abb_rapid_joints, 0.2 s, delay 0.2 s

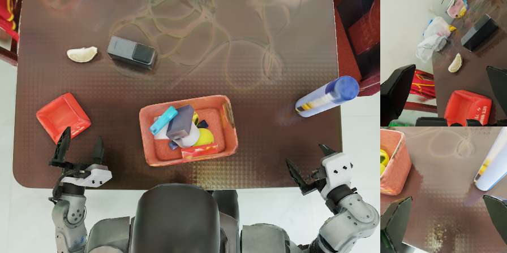R joints 10 -37 -67 -49 15 75 85, 171 -273 162, 72 35 -60, 40 -92 -7, 82. L joints 42 22 36 -51 9 -9 -19, 197 238 166, 99 -10 -12, -16 -55 -82, 82. Camera 144 4 849, 12 -1 -99, 3 -100 1
T_ROB_R: MoveAbsJ [10.5,-37.2,-66.6,-49.0,14.5,74.8,84.7], vmax, fine, tool0;
T_ROB_R: g_MoveTo 81.8;
T_ROB_L: MoveAbsJ [41.7,22.0,35.5,-50.9,8.7,-9.0,-19.0], vmax, fine, tool0;
T_ROB_L: g_MoveTo 81.8;

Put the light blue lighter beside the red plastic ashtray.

T_ROB_L: MoveAbsJ [24.1,27.7,33.5,-24.7,44.5,-44.6,7.6], vmax, fine, tool0;
T_ROB_L: g_MoveTo 71.4;
